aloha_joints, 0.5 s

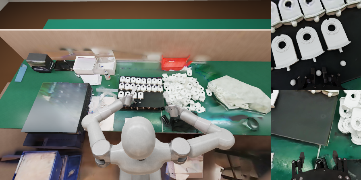R joints 72 73 -90 -122 117 33 -47, 418 -234 162, 49 11 -86, 20 -98 -1, 70. L joints -64 25 80 -84 -116 44 56, 512 48 106, 39 -14 -91, -33 -94 1, 20. Camera -81 14 1349, 51 1 -86, -3 -100 -2
[-1.111, 0.444, 1.394, -1.467, -2.033, 0.761, 0.983, 0.28, 1.255, 1.266, -1.577, -2.135, 2.039, 0.572, -0.822, 0.99]

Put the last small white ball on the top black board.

[-1.150, 0.519, 1.352, -1.595, -2.167, 0.761, 1.113, 0.31, 1.255, 1.266, -1.577, -2.135, 2.039, 0.572, -0.822, 0.99]
